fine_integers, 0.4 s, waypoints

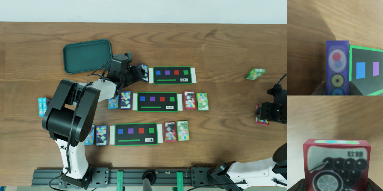R 243 -475 59, 17 -2 -98, -20 -98 -2, 46. L 448 32 35, 53 -59 -62, 3 -71 70, 16. Camera 65 32 799, 33 -1 -94, 0 -100 1
24282,-47510,5916,31120,-3131,2754,4610,44790,3218,3463,22969,3072,6344,1577

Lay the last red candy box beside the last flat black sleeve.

25056,-46660,5882,31116,-3117,2703,4418,44784,3205,3479,22977,3064,6362,1408
